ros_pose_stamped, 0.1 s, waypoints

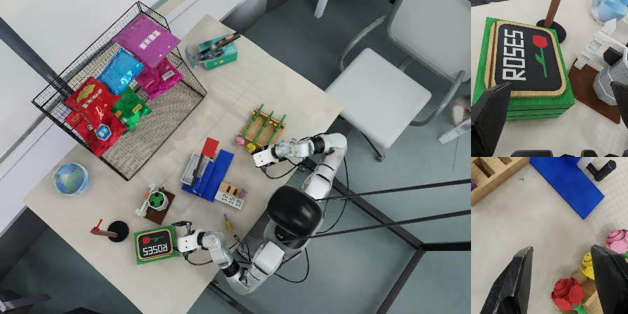R 236 -142 107, 49 39 -78, 82 -51 26, 45. L 303 271 126, 79 46 -41, 60 -73 33, 80. Camera 93 189 1331, 17 -23 -96, -80 -60 0
right_pose: {position: {x: 0.2362, y: -0.1422, z: 0.1068}, orientation: {x: -0.803, y: -0.493, z: -0.333, w: 0.041}}
right_gripper: {position: 0.0453}
left_pose: {position: {x: 0.3035, y: 0.2710, z: 0.1264}, orientation: {x: -0.756, y: -0.365, z: -0.542, w: 0.042}}
left_gripper: {position: 0.0804}

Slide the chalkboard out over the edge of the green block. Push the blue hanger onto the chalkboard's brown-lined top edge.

right_pose: {position: {x: 0.2345, y: -0.1748, z: 0.1367}, orientation: {x: -0.784, y: -0.534, z: -0.314, w: 0.046}}
right_gripper: {position: 0.0461}
left_pose: {position: {x: 0.2919, y: 0.3047, z: 0.1254}, orientation: {x: -0.727, y: -0.425, z: -0.538, w: 0.037}}
left_gripper: {position: 0.0806}
